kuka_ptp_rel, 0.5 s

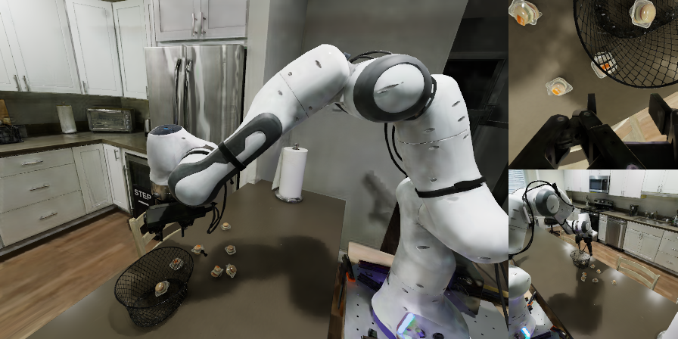R joints 21 28 -3 -103 -12 137 66, 656 183 154, 15 -13 -98, 62 79 -1, 55. Camera 226 562 575, 39 -86 -34, -90 -44 8

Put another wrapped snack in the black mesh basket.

PTP_REL {A1 -11.00, A2 3.47, A3 5.28, A4 1.71, A5 4.24, A6 -0.42, A7 -32.20}
GRIP(62.0)
